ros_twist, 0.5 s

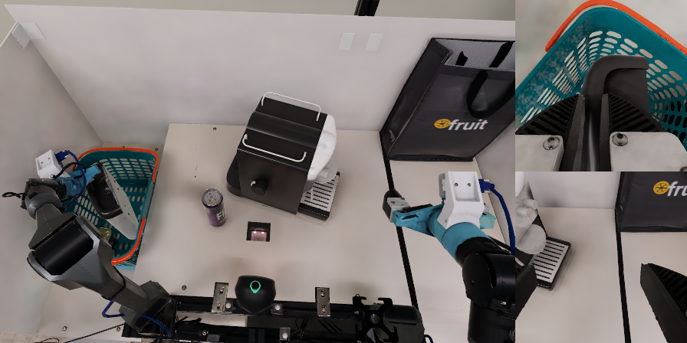R 206 -291 493, 79 -3 -62, 1 -100 5, 93. L 334 555 242, 58 15 -80, 52 -82 22, 13. Camera -93 28 1072, 51 2 -86, 5 -100 1

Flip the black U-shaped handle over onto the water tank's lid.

right_twist: {linear: {x: 0.000, y: 0.000, z: 0.000}, angular: {x: 0.00, y: 0.00, z: 0.00}}
right_gripper: {position: 0.093}
left_twist: {linear: {x: -0.011, y: -0.020, z: 0.050}, angular: {x: -0.02, y: 0.02, z: -0.02}}
left_gripper: {position: 0.029}
